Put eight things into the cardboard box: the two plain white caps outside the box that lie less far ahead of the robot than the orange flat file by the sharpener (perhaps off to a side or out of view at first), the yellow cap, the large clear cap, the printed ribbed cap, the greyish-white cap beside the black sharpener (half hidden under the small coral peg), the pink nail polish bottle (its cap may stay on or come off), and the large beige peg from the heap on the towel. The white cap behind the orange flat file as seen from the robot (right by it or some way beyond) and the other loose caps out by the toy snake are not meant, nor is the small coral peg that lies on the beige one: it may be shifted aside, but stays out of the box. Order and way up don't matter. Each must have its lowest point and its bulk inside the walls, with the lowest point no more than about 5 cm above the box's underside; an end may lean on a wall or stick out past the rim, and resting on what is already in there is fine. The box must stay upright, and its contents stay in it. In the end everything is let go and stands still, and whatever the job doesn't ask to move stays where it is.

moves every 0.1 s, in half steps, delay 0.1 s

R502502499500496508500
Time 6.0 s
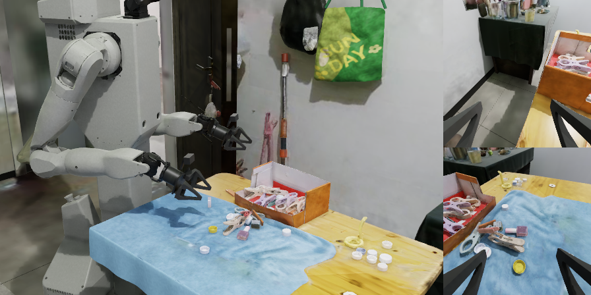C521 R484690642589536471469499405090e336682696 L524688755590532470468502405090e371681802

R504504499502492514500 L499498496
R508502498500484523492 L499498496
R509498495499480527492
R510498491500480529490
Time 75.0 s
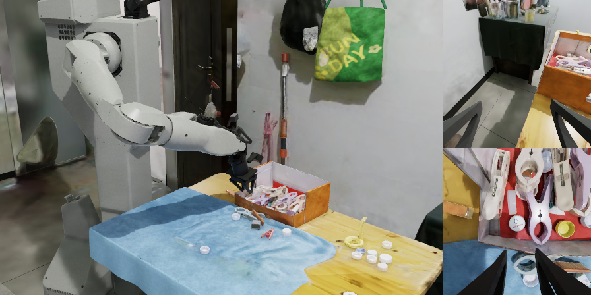C521 R520706679525593527574500432038e428620598 L524688755590532470468502405089e371681802

R461512436505496496508
R454524440504496499506
R472512458e449512481
R484510471e458522491
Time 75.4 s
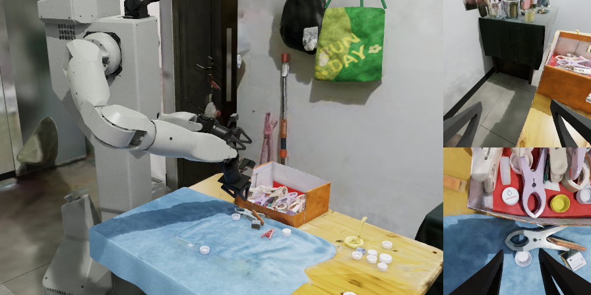C521 R514708667526592530575500434045e418621593 L524688755590532470468502405089e371681802

R483522478501500498500
R473532487
R481524484502498501500
R491514484e479516500
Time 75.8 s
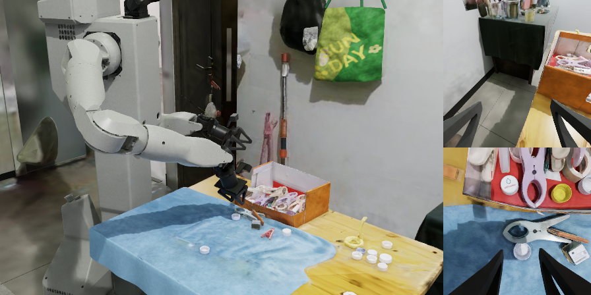C521 R510712666526591533576501435045e412624592 L524688755590532470468502405089e371681802

R500510485e482522503
R496518495
R486528502
R492522502
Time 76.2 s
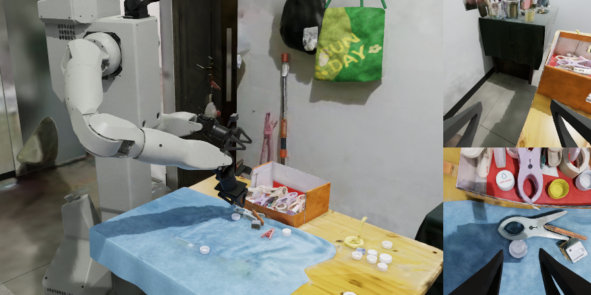C521 R511714664527591532576501435045e410626592 L524688755590532470468502405089e371681802

R500512500
R502504499
Re497510503
Re497510503
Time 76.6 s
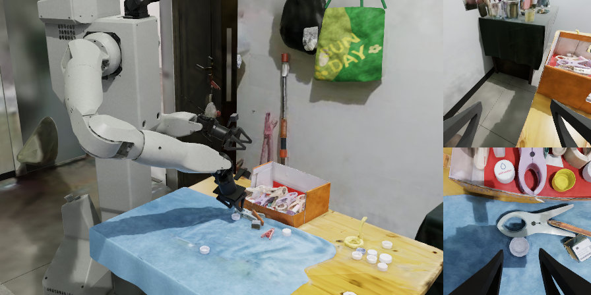C521 R511715663527591532576500435045e410627592 L524688755590532470468502405089e371681802

R497504505
R495506504
hold
R502496501
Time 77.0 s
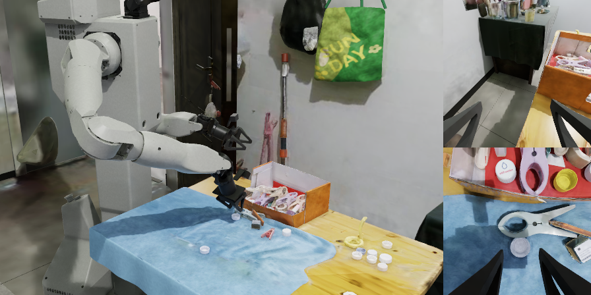C521 R510716663527591532576501435045e409628593 L524688755590532470468502405089e371681802

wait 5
R502514501
R502524501
R501526504
R499522504
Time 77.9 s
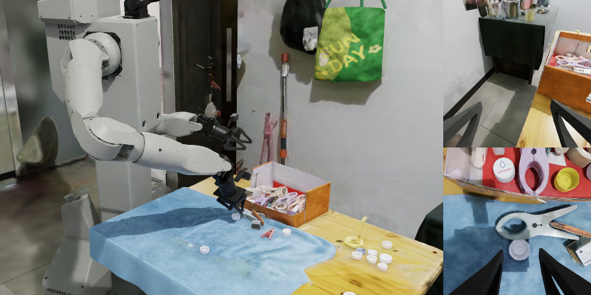C521 R511718664527591532576501435045e410629593 L524688755590532470468502405089e371681802

R501520502
R500518500
R500518500e496518507
R500518500e494518508
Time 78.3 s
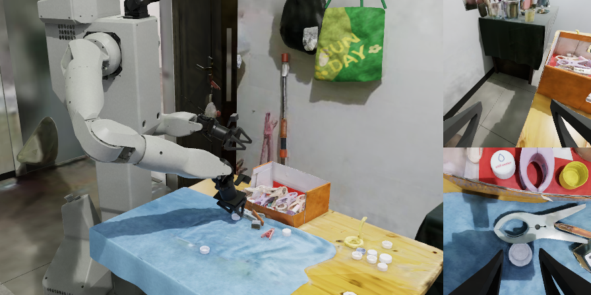C521 R511722663527591532576500435045e410631594 L524688755590532470468502405089e371681802

R495522504
R493514504
R499504502500498500471
R501500502500498500471
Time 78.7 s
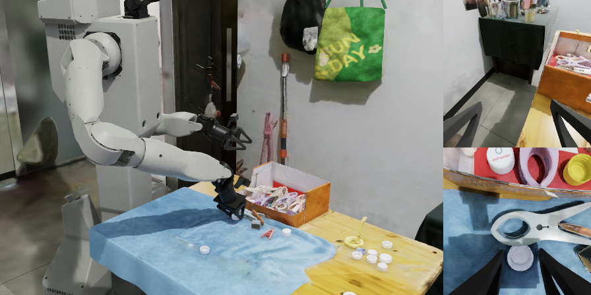C521 R511724664527591532576500435034e410633595 L524688755590532470468502405089e371681802

R501502502500500500484
R501500502500500500488
R501500502500500500488
R500500500500500500488
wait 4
R497484497
R496468495
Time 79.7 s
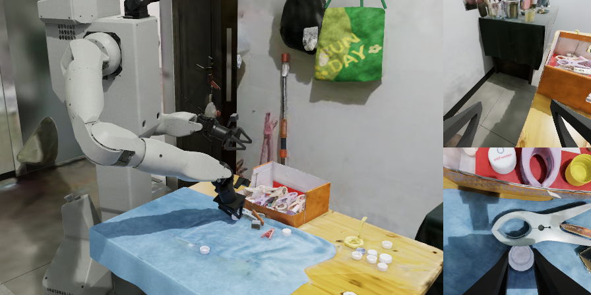C521 R511724664527591532576500435030e410632595 L524688755590532470468502405089e371681802

R498444494
R499430490
R508426500
R516430512
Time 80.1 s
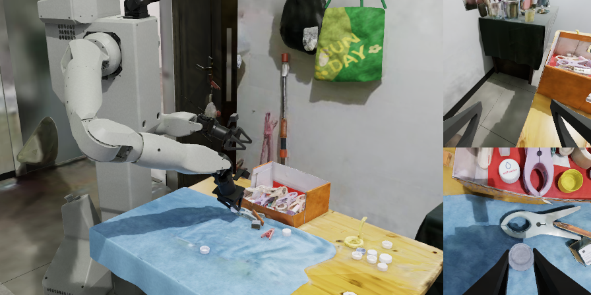C521 R510713664527591532576500435030e410630594 L524688755590532470468502405089e371681802

R525454537497510503490
R532472555495518505490
R535490575495518505490
R525504582496516509490e579498536
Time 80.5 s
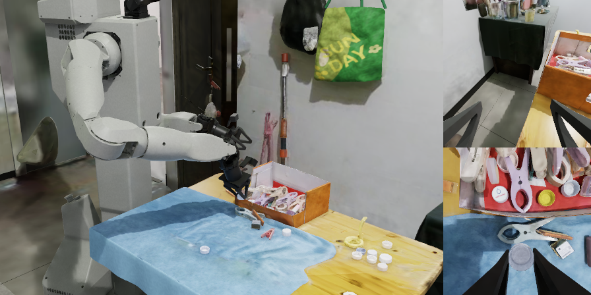C521 R517704670528593525568499427030e415629596 L524688755590532470468502405089e371681802

R523510577496516509490e593466530
R539498566494520508490e605452533
R552478537492516500490e582458525
R548486539494510500490e563484532
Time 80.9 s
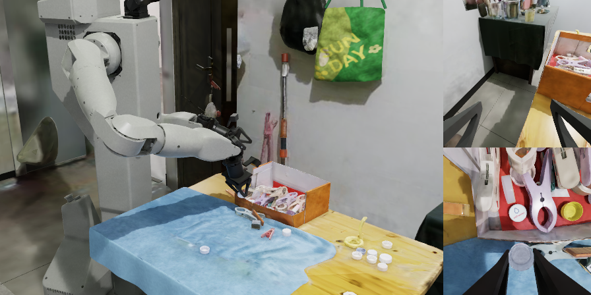C521 R520708681524595519559501420030e428629602 L524688755590532470468502405089e371681802

R530508541496508501490
R514528536497510505490
R500524523499506504490
R499520511e516492506
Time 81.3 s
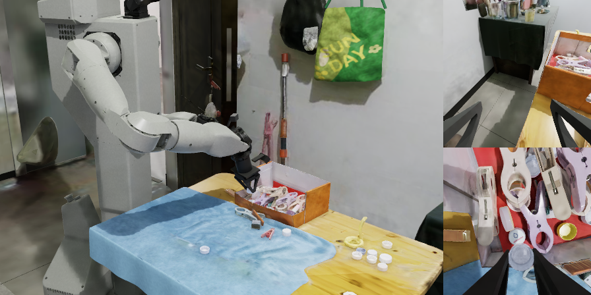C521 R524710689524596516555501417030e436629607 L524688755590532470468502405089e371681802

R502520501e513486503
R507516496
R512508499
R504512501
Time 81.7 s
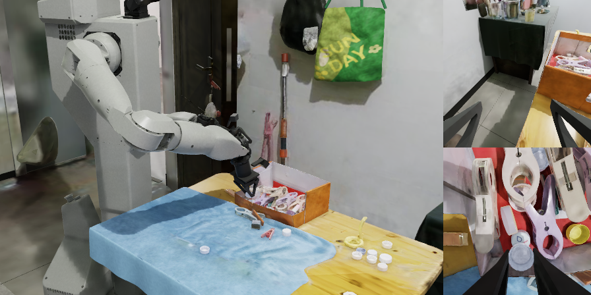C521 R524714688524596515555500416030e437628608 L524688755590532470468502405089e371681802

R502512506
R499516504
R499518504
R499510502502500499514
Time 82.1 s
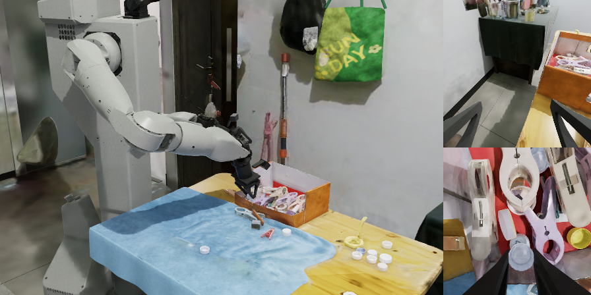C521 R525716688524596515555500416030e438629609 L524688755590532470468502405089e371681802

R501502502502500499510
R500500500500500500507
hold
hold
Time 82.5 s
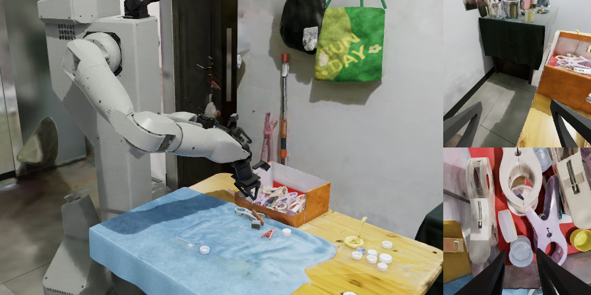C521 R525717689524596516555500416039e438629609 L524688755590532470468502405089e371681802

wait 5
R500484500
R498468501
R498444499
R501428489
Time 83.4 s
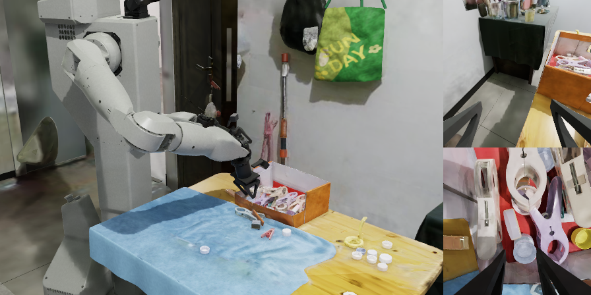C521 R524713690523596516556501417039e437628608 L524688755590532470468502405089e371681802

R492440463499498498500
R483460445
R470486429500498500500
R465502425
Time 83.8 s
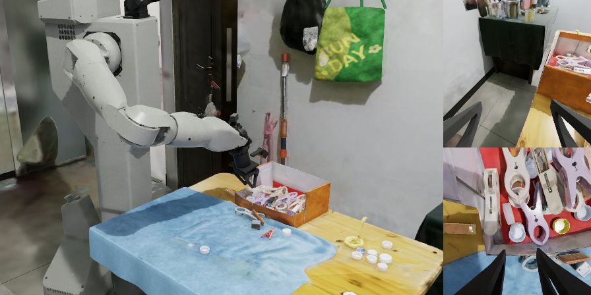C521 R521703682524595517557500418039e432622602 L524688755590532470468502405089e371681802

R467506424500498500500
R470502429
R474498428499498498505
R470498429499498498505
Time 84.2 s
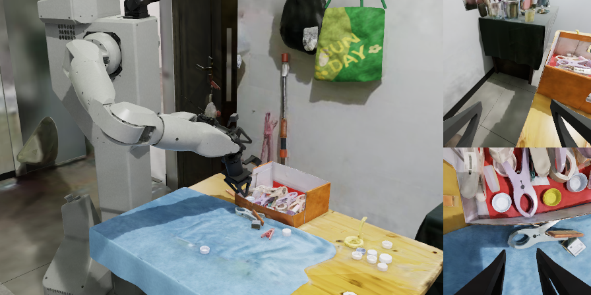C521 R515705669523596518559501419041e423618594 L524688755590532470468502405089e371681802

R470498429499498498505e438494470
R468500430e434502473
R464508429500498500500
R458514431
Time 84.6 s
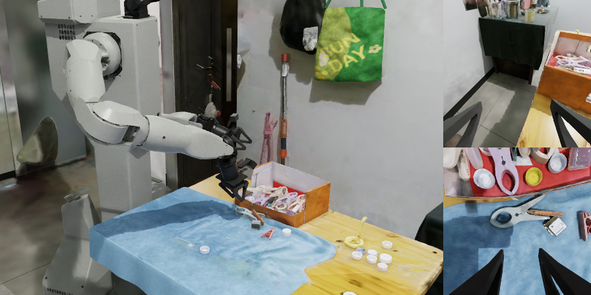C521 R509705656524595519561500421045e412616589 L524688755590532470468502405089e371681802

R466506429500498500500e436498480
R472498429e435502483
R466504431502500499500
R453516434501498504500
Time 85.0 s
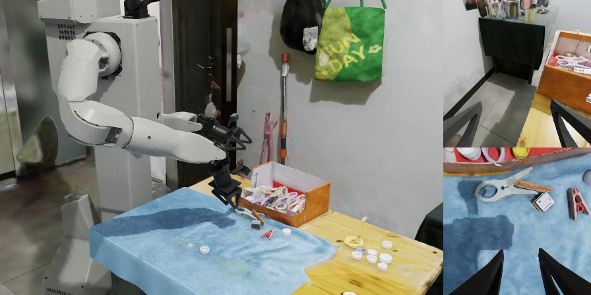C521 R503706644524595520563500422045e401614585 L524688755590532470468502405089e371681802

R462510430500498500505
R472500429499498498505e441500489
R474496428499498498505e440504492
R463508427
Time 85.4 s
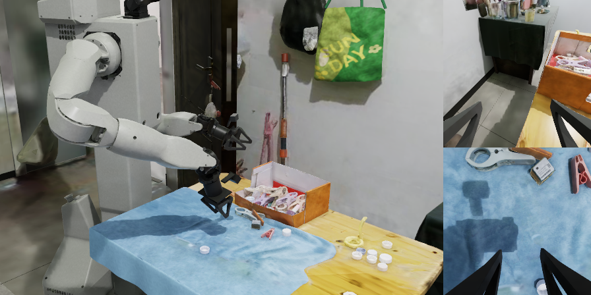C521 R499705632526594521566499424050e391612583 L524688755590532470468502405089e371681802

R447522428501500504500
R455514427501498502500
R468504430e451496497
R478498436499498498500e456500500
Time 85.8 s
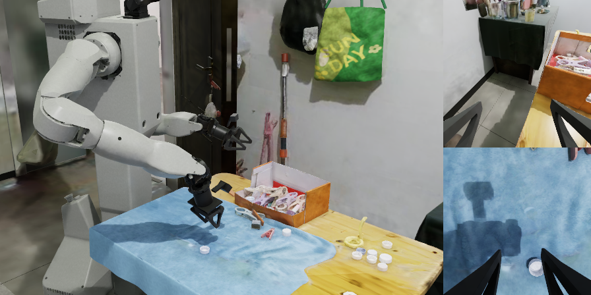C521 R490708619523595521567500426051e382611582 L524688755590532470468502405089e371681802

R477506454
R468528465
R477526475
R487518477
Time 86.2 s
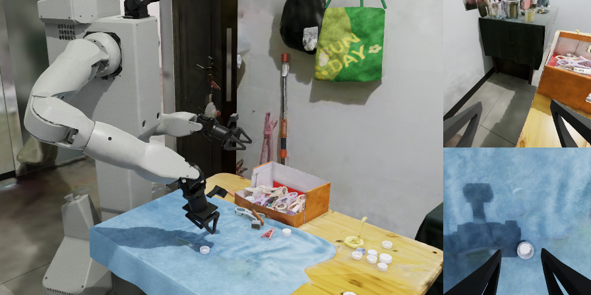C521 R486711611523595521567500426051e378611581 L524688755590532470468502405089e371681802

R491514482
R494510485
R493514491
R495516497
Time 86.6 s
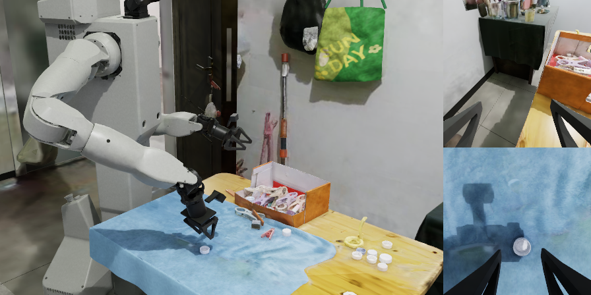C521 R485712609524595522567500426051e377611581 L524688755590532470468502405089e371681802

R498516499
R499518498e499516504
R502512499e497516505
R497512505
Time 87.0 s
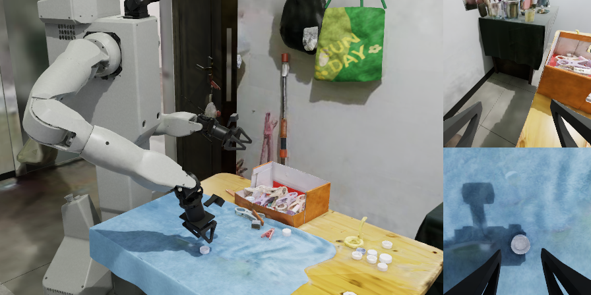C521 R485715607525595521567499426051e377613582 L524688755590532470468502405089e371681802

R491510507
R499502502
hold
hold
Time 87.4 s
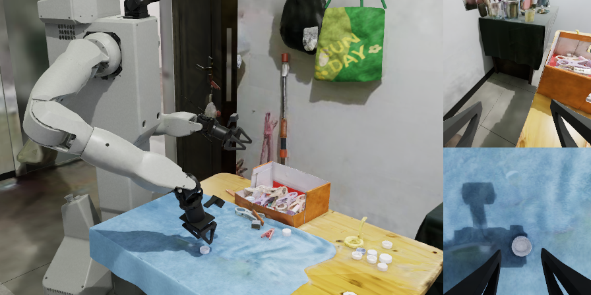C521 R484716608524595522567500426051e377614582 L524688755590532470468502405089e371681802

R500514500
R502526499
R500528500
R499526502
R500520500
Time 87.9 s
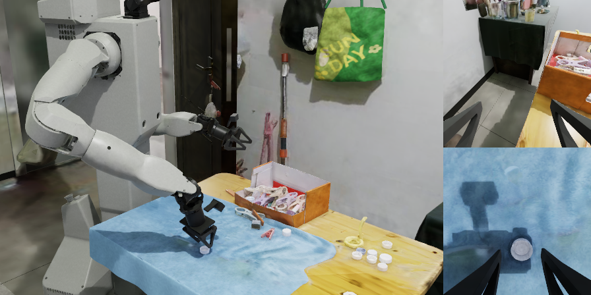C521 R484720608523595522567501426051e378615583 L524688755590532470468502405089e371681802

R501518498
R500518500
R500518500
R498518501
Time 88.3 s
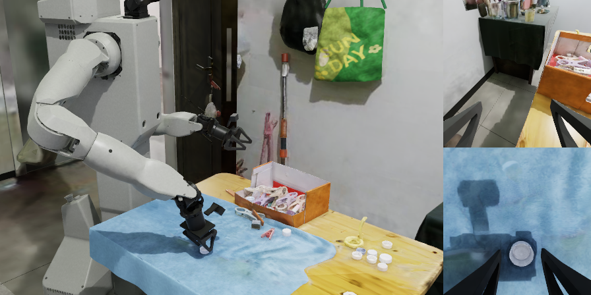C521 R485723607523595522567501426051e379617583 L524688755590532470468502405089e371681802

R500514500
R500508500500498500466
R500502500499498498466
R500500500499500498479
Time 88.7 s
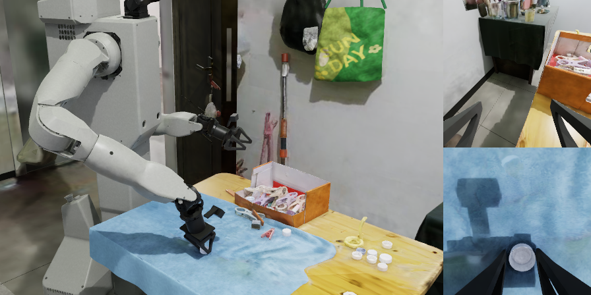C521 R485725607523595522568500426030e379617583 L524688755590532470468502405089e371681802

R500500500500500500488
R500502500500500500488
R500500500500500500488
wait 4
R499484498
R500468500
R502444501
R503428495
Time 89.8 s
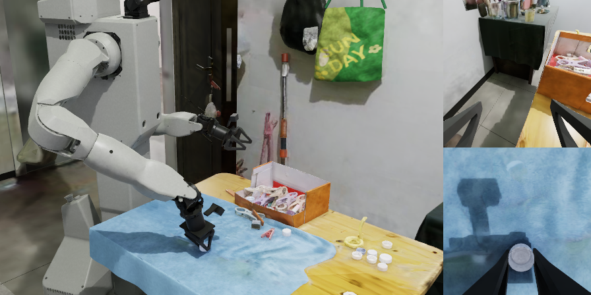C521 R484721609522595523568501427030e378616583 L524688755590532470468502405089e371681802

R513422501
R521426509
R533450530
R546470545500500500490
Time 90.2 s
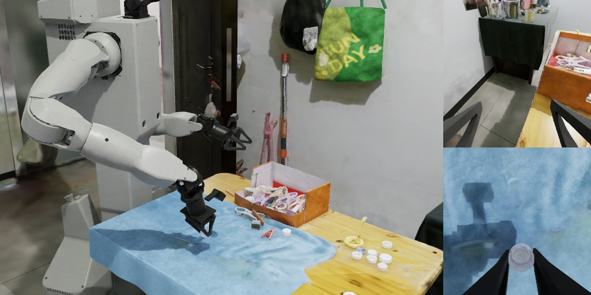C521 R487708609523595521567500426030e378612582 L524688755590532470468502405089e371681802

R554488560
R557494565500498500490
R556498561
R557496557498498501490
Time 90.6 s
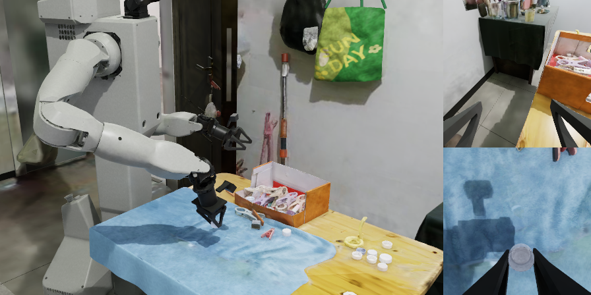C521 R496707620522595521567501426030e386616583 L524688755590532470468502405089e371681802

R559496554
R559496554
R559496556500500500490
R557496557
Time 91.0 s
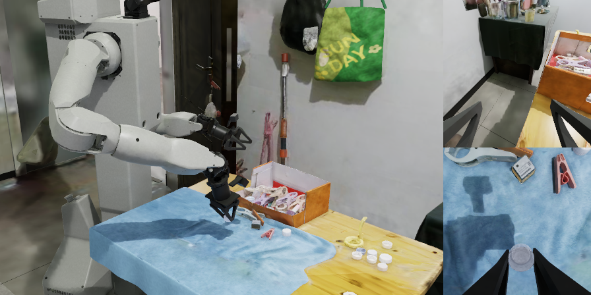C521 R506707630521596520568501426030e397620586 L524688755590532470468502405089e371681802

R558496559498500501490
R556496559
R556496559
R555496557501498502490
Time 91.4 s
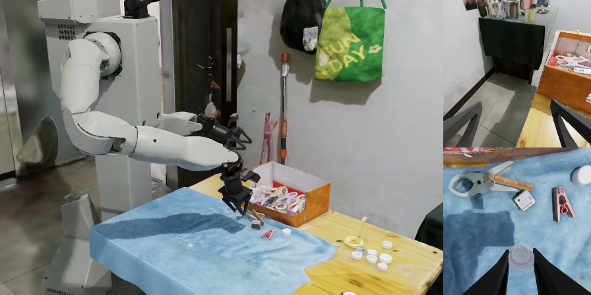C521 R516707640520596519567500426030e409624591 L524688755590532470468502405089e371681802

R557496555
R559494556
R556496559498500501490e571496532
R556498559e577480531
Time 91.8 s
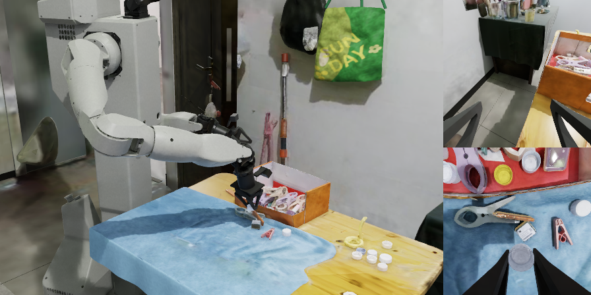C521 R526708650519597518567501426030e421626597 L524688755590532470468502405089e371681802

R561488556
R567480554
R563488555498500499490e573480540
R553498556e574480544
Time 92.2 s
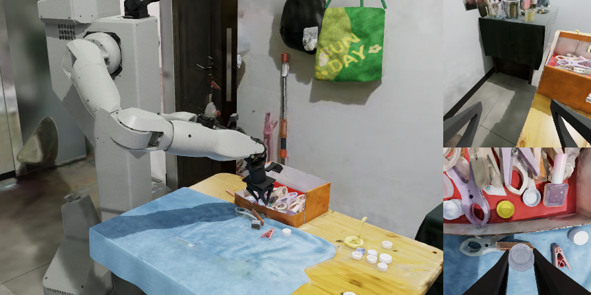C521 R536707660518597517567500426030e433624603 L524688755590532470468502405089e371681802

R537496537
R533504530500498500490
R527520522
R528528517
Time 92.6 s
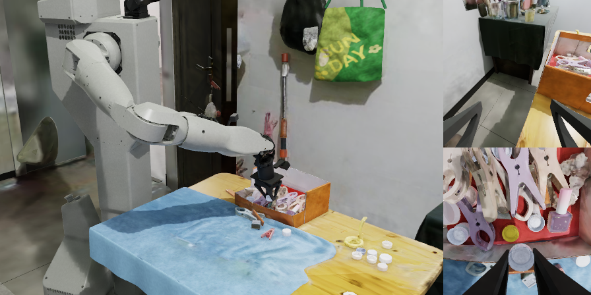C521 R543708666518597516567500426030e442623609 L524688755590532470468502405089e371681802

R511518518
R502518516
R502520506
R501524504
